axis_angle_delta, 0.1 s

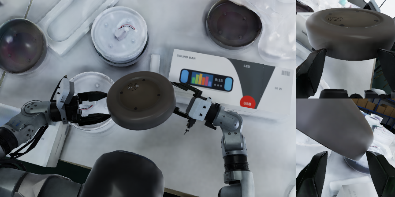R 303 -7 166, 16 98 -7, 95 -14 27, 47. L 218 136 189, 42 -90 -7, -75 -39 53, 67. Camera 105 -11 978, 20 6 -98, 30 -96 0

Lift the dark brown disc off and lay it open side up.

right position: -0.4 -1.4 1.2; rotation: 0.86 0.05 -0.51 7.8; gripper: 4.6
left position: 0.2 -3.1 0.5; rotation: -0.81 0.47 0.35 11.1; gripper: 6.6
